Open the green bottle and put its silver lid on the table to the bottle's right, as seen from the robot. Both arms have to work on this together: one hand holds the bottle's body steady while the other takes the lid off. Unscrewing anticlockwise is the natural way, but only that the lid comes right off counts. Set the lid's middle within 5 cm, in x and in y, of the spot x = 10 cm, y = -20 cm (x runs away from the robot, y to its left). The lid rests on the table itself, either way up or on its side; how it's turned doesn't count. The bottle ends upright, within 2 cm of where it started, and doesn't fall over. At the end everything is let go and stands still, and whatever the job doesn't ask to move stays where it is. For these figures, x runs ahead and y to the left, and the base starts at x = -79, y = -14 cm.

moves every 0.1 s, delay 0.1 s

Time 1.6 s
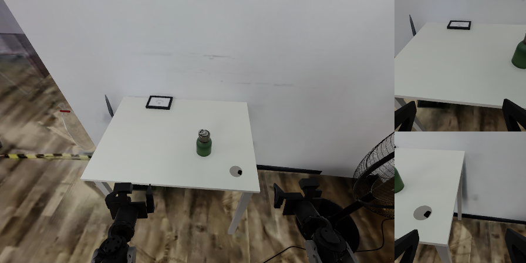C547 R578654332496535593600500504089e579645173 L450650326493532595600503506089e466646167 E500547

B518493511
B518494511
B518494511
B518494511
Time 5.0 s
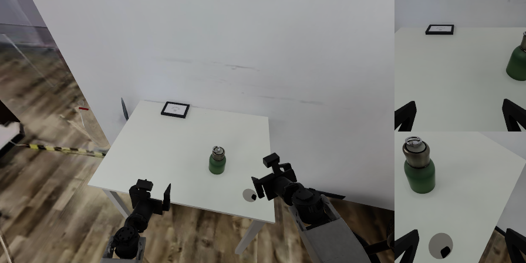C548 R555656341478562576587478543089e600651200 L467665334524527593597499476089e454650174 E500547

R482493525492487488500 L521513515503510499500
R480492524490488489500e417512536 L521511515502510499500
R468497521487486489500e423512545 L522509515502511499500
R462500525484483487500e443507560 L522509516503511500500
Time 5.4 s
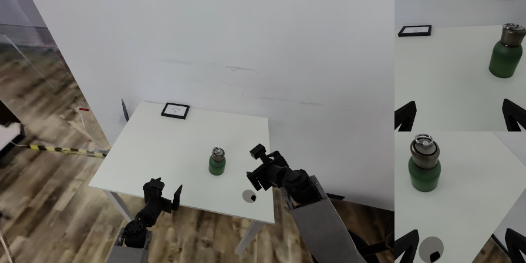C548 R551655347478568570578469554089e594652212 L474672341538525589592499461089e447651184 E500547

R464496531484482485500e466500573 L521512516503511500500
R463492533485481484500e485493579 L521513516502511499500
R466492534486481484500e498487581 L521512516502510499500
R468492534486482484500e502482579 L521510517502510499500
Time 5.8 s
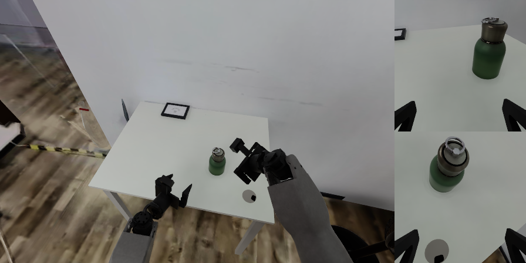C548 R539657353477581555562469572089e582653228 L483678346552522583585499447089e444653194 E500547

R471494533487482484500e500479577 L522510517502511499500
R473495533487482484500e496477573 L520510517502510499500
R481494526491487488500e489483552 L510504513502506500500
R483494524492489489500e485484545 L509503511502505500500
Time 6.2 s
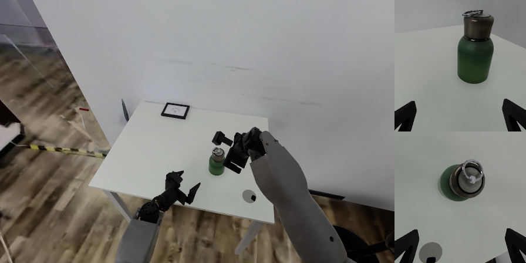C548 R530657361482591538542472586089e581649248 L492683352564519575576499435089e444654205 E500547

R483494520495491492500 L512503509502506499500
R484496513496492495500 L512508508500506499500
R491499509497495496500 L509502508501504499500
R495500508497496496500e483495510 L506499508502503499500
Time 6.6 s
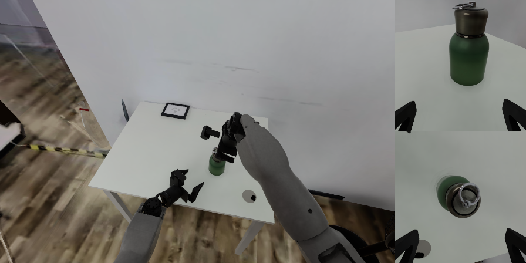C548 R523656368488595529527475593089e576643262 L497687355570518569570499429089e444654212 E500547

R494499507497496497500e481496508 L506499506501503499500
R488499505497497499500 L507501505501503500500
R488499503497496498500 L508500505501503500500
R494497506498496497500 L507500505
